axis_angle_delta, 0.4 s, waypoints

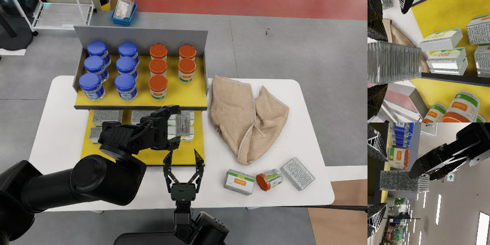R 394 -49 178, 94 0 34, -3 -100 8, 71. L 448 -39 243, 47 -55 -69, 82 0 57, 69. Camera 149 -2 866, 44 -6 -89, -2 -100 6

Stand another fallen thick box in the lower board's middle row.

right position: 3.5 0.0 -0.1; rotation: 0.32 0.29 -0.90 1.6; gripper: 7.1
left position: 0.0 0.0 0.0; rotation: -0.89 0.08 0.45 0.1; gripper: 2.7
